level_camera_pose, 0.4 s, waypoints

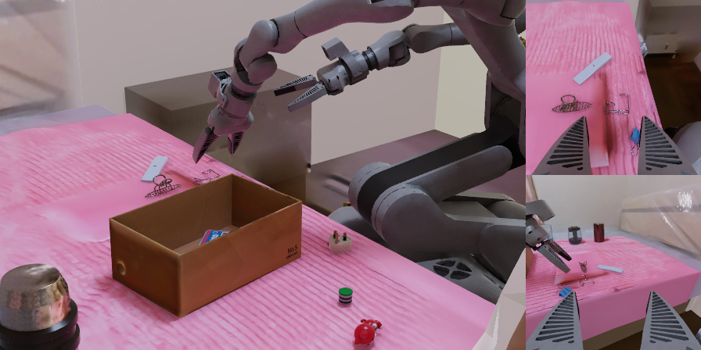R 58 671 2144, -90 37 -24, -27 -3 96, 119. L -119 733 1905, -30 83 46, 83 0 55, 90. Camera 833, 0 38 92, 100 0 0
R515668786410537476473497596119 L470683726470583546583500555090

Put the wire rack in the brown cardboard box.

L466698734471582549586500552091
